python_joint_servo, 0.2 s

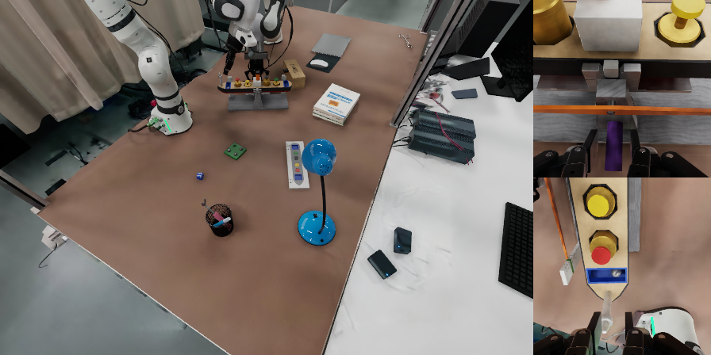R joints 43 -21 8 -148 11 105 15, 154 -271 211, -36 -21 -91, 51 -86 0, 27. L joints -34 40 -34 -113 108 161 -98, 237 -119 50, 30 -50 -81, -85 -52 0, 36. Camera 856 -1152 849, -28 52 -81, 88 47 -1
right.servo_j([0.754, -0.358, 0.131, -2.583, 0.184, 1.827, 0.268])
right.gripper.move(0.027)
left.servo_j([-0.601, 0.702, -0.586, -1.965, 1.877, 2.811, -1.708])
left.gripper.move(0.036)

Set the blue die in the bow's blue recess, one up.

left.servo_j([-0.599, 0.695, -0.587, -1.980, 1.889, 2.809, -1.724])
